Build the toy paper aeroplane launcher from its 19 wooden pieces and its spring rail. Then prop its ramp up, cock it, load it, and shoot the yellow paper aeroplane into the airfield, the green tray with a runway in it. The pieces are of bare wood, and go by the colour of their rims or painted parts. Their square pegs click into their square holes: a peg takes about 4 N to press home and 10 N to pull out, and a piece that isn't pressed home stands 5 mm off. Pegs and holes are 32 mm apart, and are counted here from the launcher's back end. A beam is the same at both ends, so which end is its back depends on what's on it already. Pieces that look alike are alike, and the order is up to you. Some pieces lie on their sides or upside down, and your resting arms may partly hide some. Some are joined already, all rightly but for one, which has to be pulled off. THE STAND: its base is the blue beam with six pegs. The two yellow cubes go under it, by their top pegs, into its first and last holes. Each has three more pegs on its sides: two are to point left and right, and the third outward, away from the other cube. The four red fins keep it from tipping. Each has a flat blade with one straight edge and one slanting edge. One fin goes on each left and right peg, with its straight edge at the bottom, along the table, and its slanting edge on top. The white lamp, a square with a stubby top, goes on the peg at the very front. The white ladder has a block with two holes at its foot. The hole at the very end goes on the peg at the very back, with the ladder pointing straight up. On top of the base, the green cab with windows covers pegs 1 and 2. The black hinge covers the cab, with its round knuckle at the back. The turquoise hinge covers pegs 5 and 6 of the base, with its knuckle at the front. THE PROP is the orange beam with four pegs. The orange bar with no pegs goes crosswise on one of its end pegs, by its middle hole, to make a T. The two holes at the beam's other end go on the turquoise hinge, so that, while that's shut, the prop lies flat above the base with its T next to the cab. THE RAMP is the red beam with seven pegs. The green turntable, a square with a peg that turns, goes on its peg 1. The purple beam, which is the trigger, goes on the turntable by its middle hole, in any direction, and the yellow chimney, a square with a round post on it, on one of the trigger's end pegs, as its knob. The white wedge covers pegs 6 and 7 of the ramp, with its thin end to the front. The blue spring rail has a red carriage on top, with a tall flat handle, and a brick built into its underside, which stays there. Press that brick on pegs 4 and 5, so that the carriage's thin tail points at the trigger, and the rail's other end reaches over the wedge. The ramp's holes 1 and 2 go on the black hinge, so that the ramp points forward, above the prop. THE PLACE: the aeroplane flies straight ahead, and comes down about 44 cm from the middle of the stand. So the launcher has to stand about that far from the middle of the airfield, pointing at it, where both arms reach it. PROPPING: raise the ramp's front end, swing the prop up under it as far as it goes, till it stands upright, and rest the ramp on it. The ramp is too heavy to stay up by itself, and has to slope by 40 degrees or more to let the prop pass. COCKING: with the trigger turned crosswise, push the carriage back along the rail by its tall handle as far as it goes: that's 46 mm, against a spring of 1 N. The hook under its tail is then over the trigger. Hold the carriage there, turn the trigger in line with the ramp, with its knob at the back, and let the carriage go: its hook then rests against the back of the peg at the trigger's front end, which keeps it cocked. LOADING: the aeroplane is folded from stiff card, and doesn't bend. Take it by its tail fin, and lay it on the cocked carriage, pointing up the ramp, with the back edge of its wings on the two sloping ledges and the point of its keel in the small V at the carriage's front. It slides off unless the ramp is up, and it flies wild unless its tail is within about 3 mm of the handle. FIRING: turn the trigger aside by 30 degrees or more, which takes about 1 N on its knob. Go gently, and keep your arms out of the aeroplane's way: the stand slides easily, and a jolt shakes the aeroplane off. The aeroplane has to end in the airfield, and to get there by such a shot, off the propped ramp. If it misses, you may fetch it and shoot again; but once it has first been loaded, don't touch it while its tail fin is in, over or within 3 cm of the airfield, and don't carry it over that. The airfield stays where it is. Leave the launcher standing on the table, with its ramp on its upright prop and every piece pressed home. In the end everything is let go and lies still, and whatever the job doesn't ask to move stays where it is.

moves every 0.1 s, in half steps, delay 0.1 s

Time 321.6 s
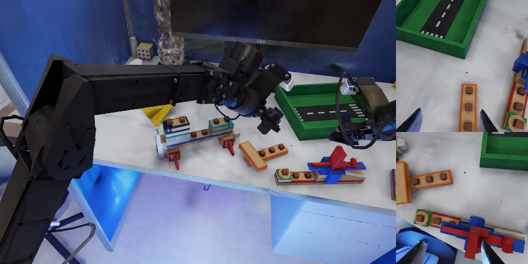C544 R580596342476585546596513525052 L548601363570563534543501410053

R518490489512500504500 L512578488494504511500
R509492495510498504500 L510570489495504507500
R500494500506496503500 L508558489497502506500
R495496503 L507546491
R496496501 L507536493500502502500
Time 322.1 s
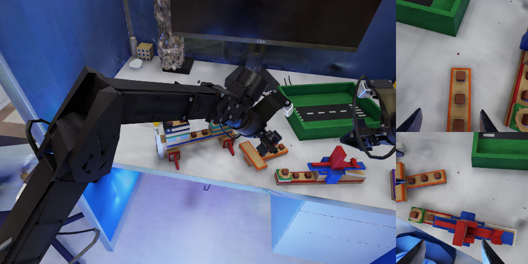C544 R584595340476583551596513524052 L549617361566569529540500409053

R498496502 L507530495498502502500
R496496501 L507520497
R498498502 L509516497
L512514500
L512516500
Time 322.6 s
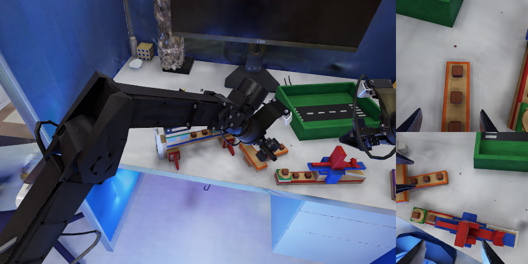C544 R583595340475582551596514526052 L550622360565570529540500408053

L512516500500502500500
L512516500
L512514500
L510510498
L506504499
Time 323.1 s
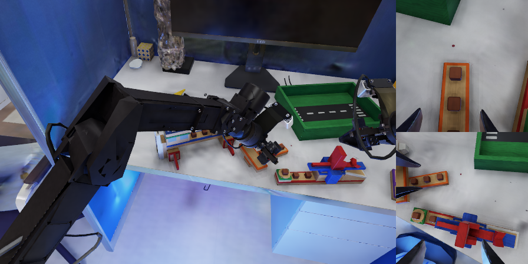C544 R583595340474582551596514526052 L551625361565571528540500408053

L506500499
L504502499
L504502499
L504502499
L504502499
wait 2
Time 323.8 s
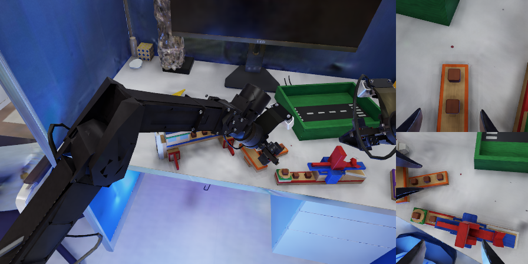C544 R583595340474582551596514526052 L552625361565570528539500408053

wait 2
L510510502
L517518505
L517522505498502502500
L510514502
L506510501
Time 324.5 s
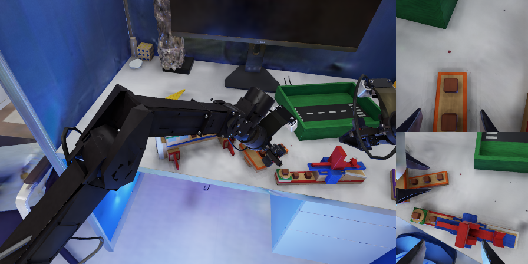C544 R583595340474582551596514526052 L555628362566570528539500408053

L508510501
L508514501
L508514501
L508512501
L506510501
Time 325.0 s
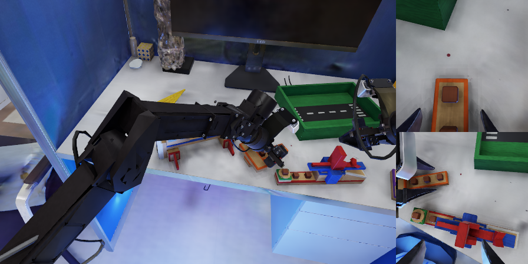C544 R583595340474582551596514526052 L557631363566570528538500408053

L502506498500498502460
L500504498500498502460
L498502500500500500461
L498502500498500500470
L498500500498500500470
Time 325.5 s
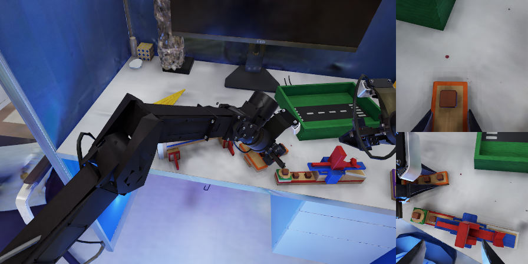C544 R583595340474582551596514526052 L558632363565570528539501408031

L498502500498500500470
hold
hold
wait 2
L498476500
L498450500
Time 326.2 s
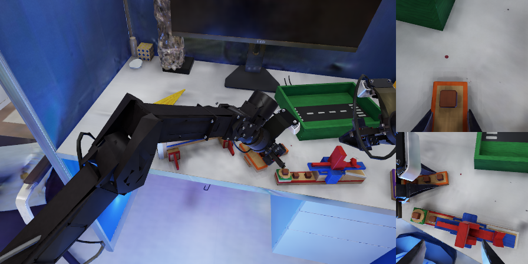C544 R583595340474582551596514526052 L558632363566570527538500408031

L496412501
L497376506
L469376519505500497490
L437396529504502499490
L429428529
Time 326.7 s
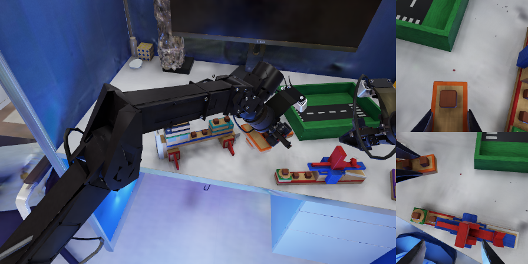C544 R583595340474582551596514526052 L555612364566570527537500407031

L426448531502504500490
L434458524502506498490
L467468505502508498490
L465474507505506497490
L448480508504506499490
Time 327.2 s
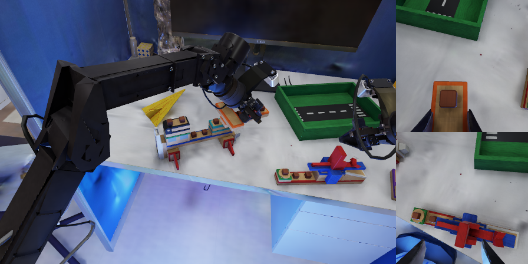C544 R583595340474582551596514526052 L539604371566571526537500407031

L432476518505506497490
L455474519507504497490
L464486513505504497490
L465498501502506498490
L464498500503506496490
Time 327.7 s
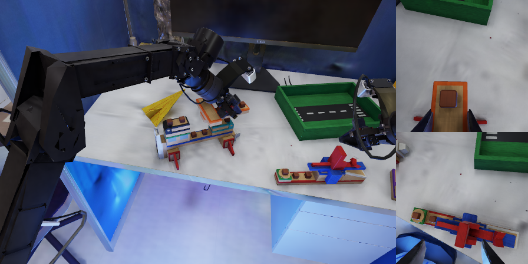C544 R583595340474582551596514526052 L527604373566571524535500406031

L469492505505504497490
L479488507507504497490
L487494504507504497490
L499498496505504497490
L498498498
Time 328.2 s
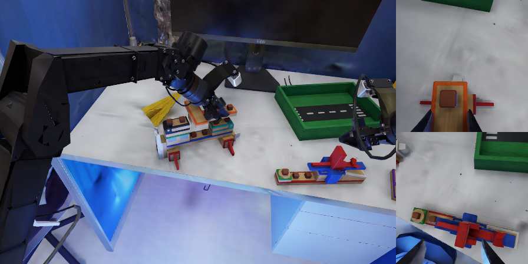C544 R583595340474582551596514526052 L519606374566572523533500406031

L498496500505502497490
L498496502505502495490
L500498500505502497490
L500496500
L500492500
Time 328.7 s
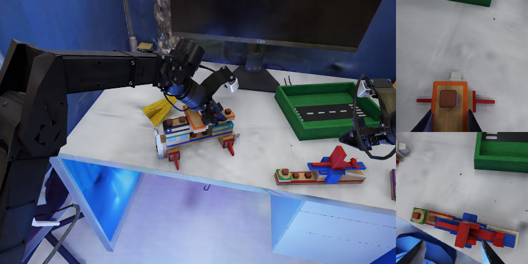C544 R583595340474582551596514526052 L518609374567571523533500405031

L500490500
L500488500
L500488500
L500488500
L500490500
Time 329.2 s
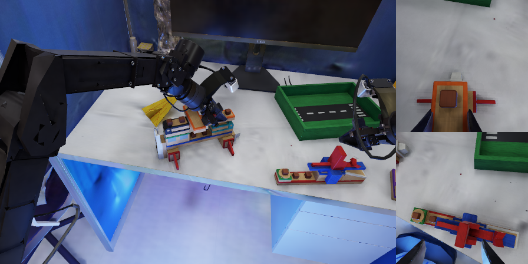C544 R583595340474582551596514526052 L518609374567570523532501405031

L500496500
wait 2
L500502500
L500506498
L500508498498500500490
L500508500
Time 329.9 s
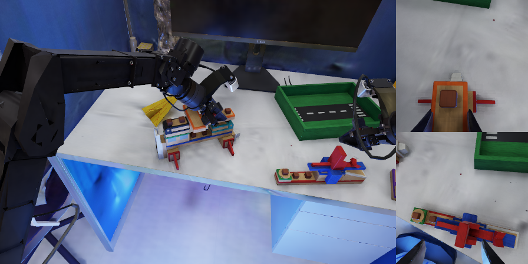C544 R583595340474582551596514526052 L518608373567570524532501405031

L502510500
L502514500
L502512500
L502512500
L502510500
L502512500
L502510500
L502510500
L500508500
L500504500
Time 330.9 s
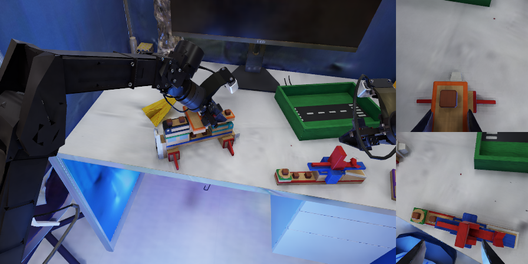C544 R583595340474582551596514526052 L518610374567570524532501405031

hold
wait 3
L498512498498500502490
L497524495497500504490
L495526495
L493532493495498507490
